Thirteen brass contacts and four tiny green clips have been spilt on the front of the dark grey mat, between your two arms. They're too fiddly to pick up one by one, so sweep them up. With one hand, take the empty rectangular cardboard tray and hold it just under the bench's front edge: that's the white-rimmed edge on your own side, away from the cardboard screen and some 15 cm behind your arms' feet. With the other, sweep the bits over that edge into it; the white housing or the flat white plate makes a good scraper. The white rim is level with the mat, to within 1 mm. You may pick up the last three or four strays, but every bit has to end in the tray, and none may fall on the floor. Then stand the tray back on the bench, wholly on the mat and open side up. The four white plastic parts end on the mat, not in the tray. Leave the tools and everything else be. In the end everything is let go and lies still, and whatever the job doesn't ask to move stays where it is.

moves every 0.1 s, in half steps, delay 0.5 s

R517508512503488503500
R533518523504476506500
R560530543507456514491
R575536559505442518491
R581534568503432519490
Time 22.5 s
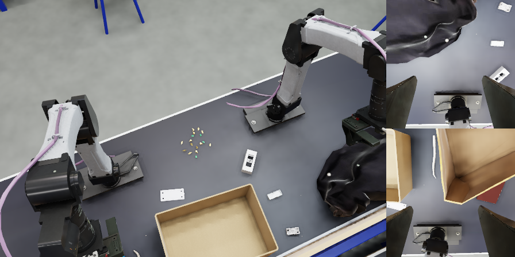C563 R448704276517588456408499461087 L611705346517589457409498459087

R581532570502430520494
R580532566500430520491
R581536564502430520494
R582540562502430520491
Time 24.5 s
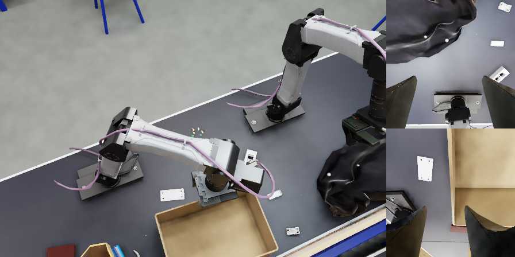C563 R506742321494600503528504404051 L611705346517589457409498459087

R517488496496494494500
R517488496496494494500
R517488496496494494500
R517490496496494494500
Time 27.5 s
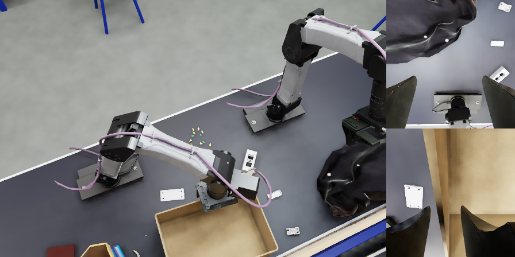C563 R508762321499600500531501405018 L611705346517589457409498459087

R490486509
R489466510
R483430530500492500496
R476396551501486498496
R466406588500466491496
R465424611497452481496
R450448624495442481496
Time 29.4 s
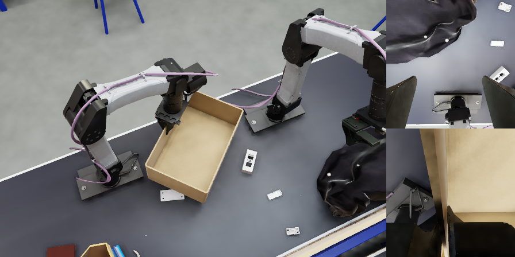C563 R479749378494600499593505464004 L611705346517589457409498459087

R449490641508448491496 L464528508503512499500
R450490640508446491496 L432550516503526499495
R450488640508442492496 L405560522502534496495
R449492637508440492496 L389572530504542495492
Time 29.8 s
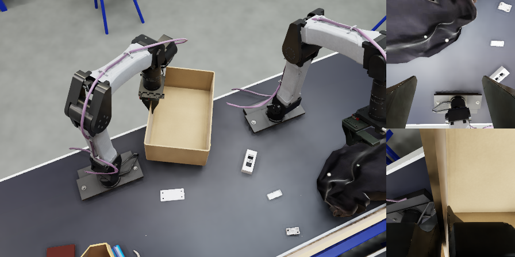C563 R466751398494600495600506496004 L611705346517589457409498459087

R449498637508440492496 L386580531504544495495
R468536604510454493496 L388586532506542496493
R487572571510468493496 L389588530506540496495
R506596531505484493496 L389588530506538496493
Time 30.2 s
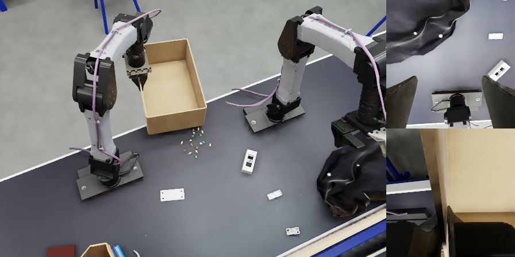C563 R455753422496600496596505527004 L603712348512590459405498467085

R517614505499494493496 L389588528506536496495
R519622491495498491496 L396592529505530498494
R519624491497498492496 L400598528505524498500
R520616494499500493496 L416604527505512498500
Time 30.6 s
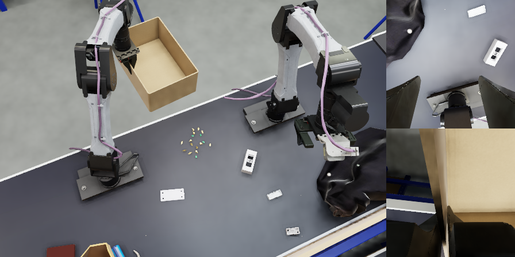C563 R444761444496600498583504555004 L579728354499592460400499501075

R522610494499500493496 L429606522503504497500
R522582494499500493496 L454588515503494497500
R522558494499500493496 L473568512502490496500
R522524499501500492496 L491534505499490497500
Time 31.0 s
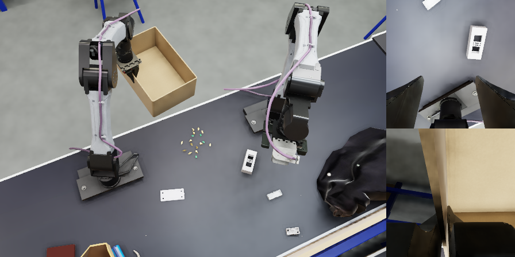C563 R444781445496600498582504557004 L562742358491593464403500525068

R521502507504500491496 L500516500499492497500
R521490507504500491496 L503504497498494499500
R521488507503500493496 L502504496
R521488507503500493496 L502504496
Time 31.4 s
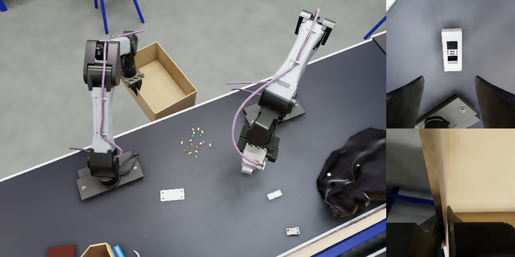C563 R444802443496600496581505558004 L549760362489594467405500532068

R521488507503500493496 L503504497
R521488507503500493496 L503504497
R521488507503502493496 L503504497
R519488506503502493496
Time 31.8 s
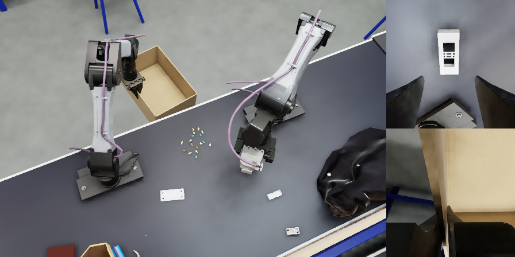C563 R444803443496600496581505558004 L548762363489594467405500530068

R516488507503500493496
R516488507503500493496
R515488506503500493496
R515488506503500493496
R515488506503500493496
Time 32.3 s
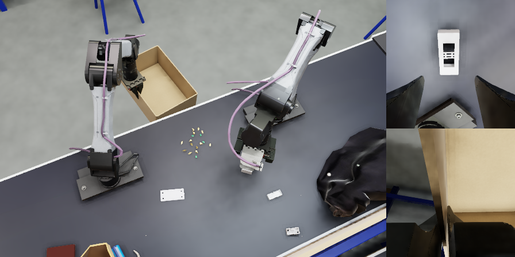C563 R445803443496600496581505558004 L548762363489594467405500530068

R515488506503500493496
R516488507503500493496
R515490506503500493496
R510490507502500495496
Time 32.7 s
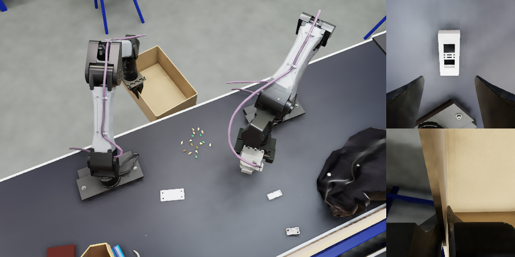C563 R445803443496600496581505558004 L549762362490594467405500530068

R508490506
R508490508
R506490507
R506490507
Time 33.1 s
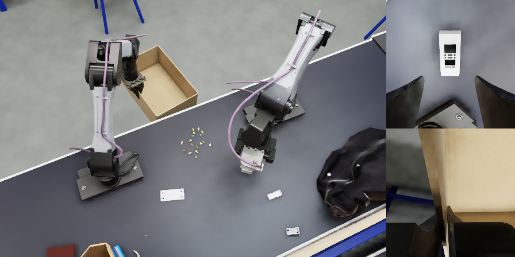C563 R446803443497600496581504558004 L549762362490594466404500529068

R506490507
R506490507
R506490507
R506490507
R506490507
R503492508
R503492508
R501492507
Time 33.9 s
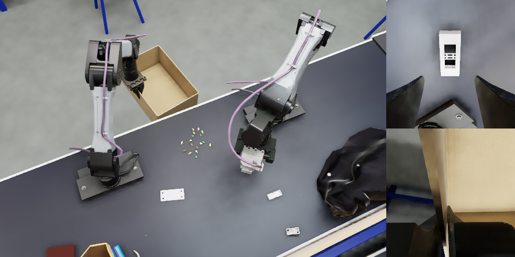C563 R446803443499600496581503558004 L549762362490594466404501529068

R501492507
R501492507
R501492507
R501492507
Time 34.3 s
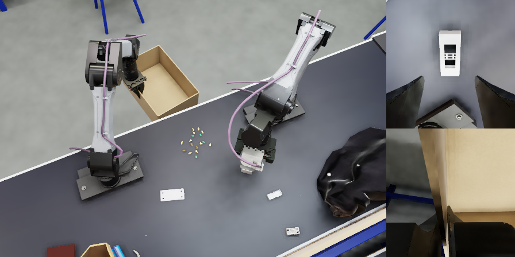C563 R447803443499600496581503558004 L549762362490594466404501529068

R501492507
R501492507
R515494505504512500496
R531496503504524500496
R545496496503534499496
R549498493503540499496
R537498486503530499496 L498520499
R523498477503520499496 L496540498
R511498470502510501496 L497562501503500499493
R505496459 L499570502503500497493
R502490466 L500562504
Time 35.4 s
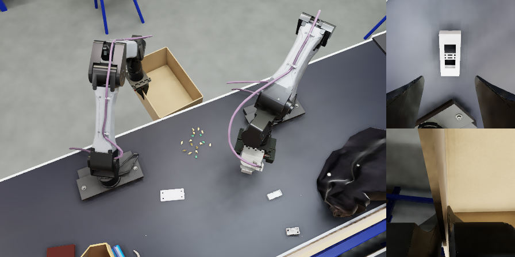C563 R452803442499600496587503550005 L549762362490594466404500529068

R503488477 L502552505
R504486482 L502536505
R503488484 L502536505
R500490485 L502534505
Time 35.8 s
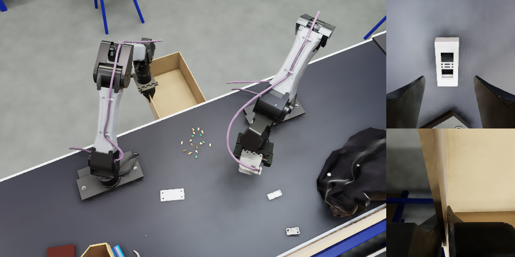C563 R457805438500600496591502541005 L548771361489593465404500529061

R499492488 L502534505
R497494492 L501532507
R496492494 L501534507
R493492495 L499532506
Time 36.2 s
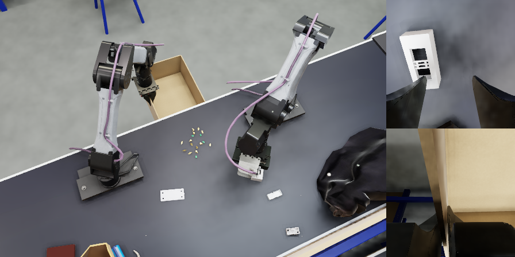C563 R458804435500600496592502539005 L548775361490593465404501529061

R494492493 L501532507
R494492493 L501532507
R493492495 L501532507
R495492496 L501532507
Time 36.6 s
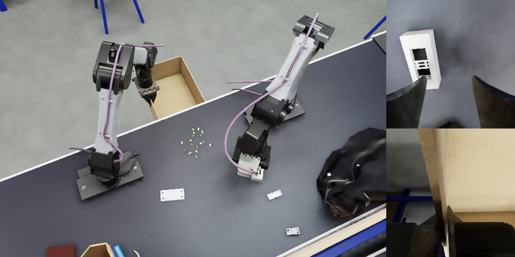C563 R459804434500600496592502540005 L548775361490593464404501529061

R495492496 L501532507
R495492496 L501532507
R495492496 L501532507
R495492496 L501532507
R495492496 L499510506
R495492496 L500488504
R495496498 L503450499
R496498498 L505412493504500500500
R496502498 L515420461496490505504
R495502498 L527442429487482510500
R495502498 L529490449493486506500
R496502498 L514516467497496503500
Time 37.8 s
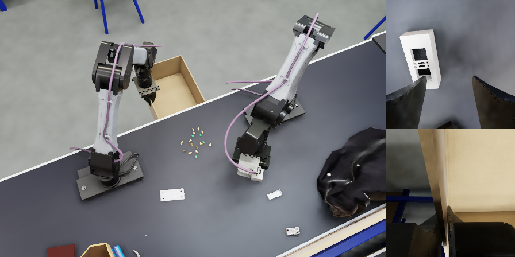C563 R459803434500600497592501540005 L549774362492594466404502529061

R496500498 L500514485
R496500498 L502512501
R496500498 L501504503
R496500498
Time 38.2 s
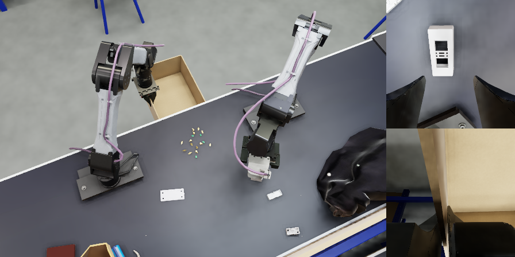C563 R459803434500600497592501540005 L555767357496594466402503517064

R496500498
R496500498
R496500498
R496502498
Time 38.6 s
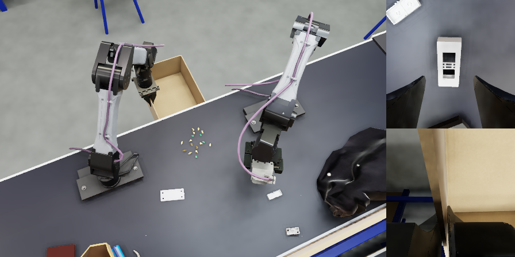C563 R459803434500600497592501540005 L555768354496593464401502517064

hold
hold
hold
hold
hold
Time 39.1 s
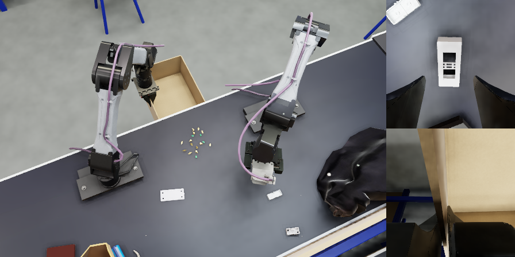C563 R459803434500600497592502540005 L555768355496594465402502518064

hold
L500514500
L500528500
L502542505502502501500
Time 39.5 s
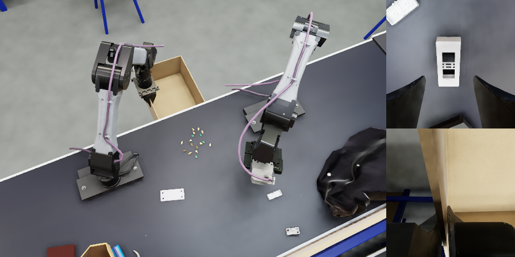C563 R458803434499600497592502540005 L555769355495594466402502519064

L503546512
L504540511
L502536510
L501530507
L503526508
L501516507
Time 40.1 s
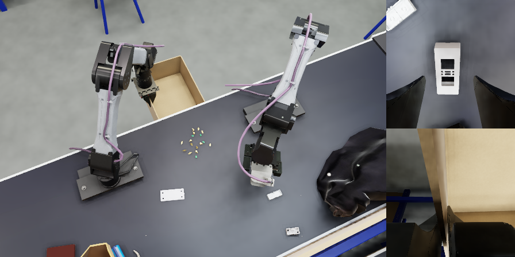C563 R458803434499600497592502540005 L554774354494593464402501519064

L501510507
L502506505
L502506505
L502504505
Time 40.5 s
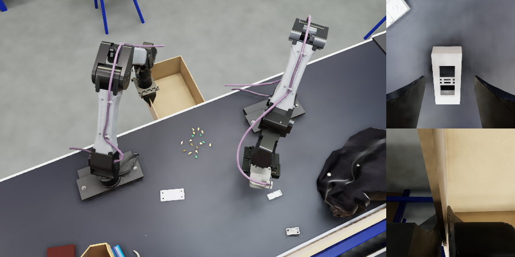C563 R458803434499600497592502540005 L554778354494593465402501520064

L502504505
L502504505
L502504505
L502504505
L502504505
L500504504
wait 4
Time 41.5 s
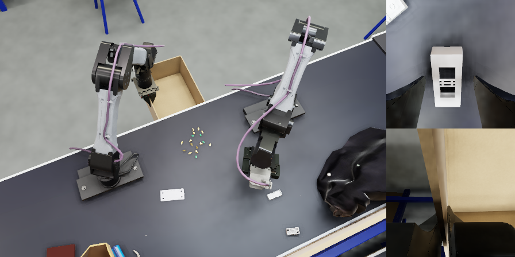C563 R458803434499600497592502540005 L555779355494594465402501520064

L500500500498500499460
L500500500498500499460
L500498500498500499460
L498498499498500499466
L498496499498500499466
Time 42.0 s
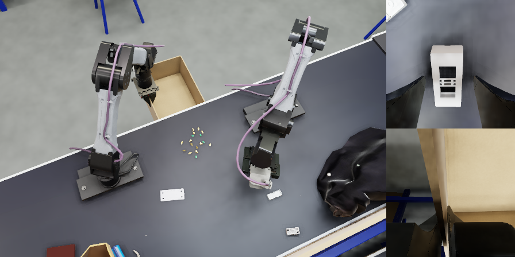C563 R458803434499600497592502540005 L555779355494594466402501520064

L499496497500500500466
L499478497
L496460498
L478426490496508500490
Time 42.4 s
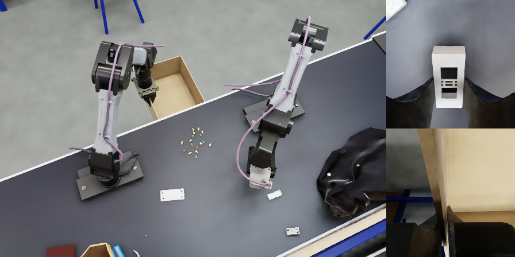C563 R458803434499600497592502540005 L555780355494594466402501520035

L455398474489516504490
L408414462485534504490
L376446465486550503490
L360476476492560499490
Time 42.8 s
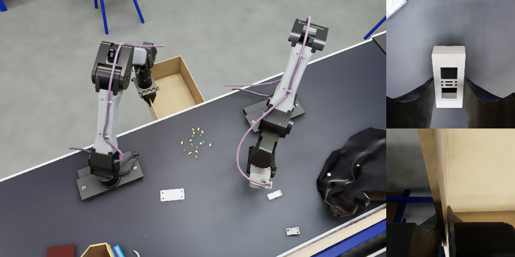C563 R458803434499600497592502540005 L556780357495595468402501520036

L357486477495564498490
L354484473492564499490
L352484475491566500490
L374504489493556501490
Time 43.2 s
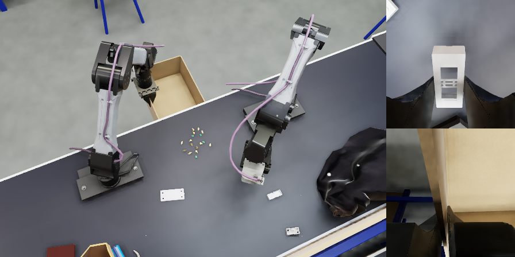C563 R458803434499600497592502540005 L545769356489594468407501536036

L395524500494546504490
L428534510497532503490
L444536513497524501490
L462526512497516501490
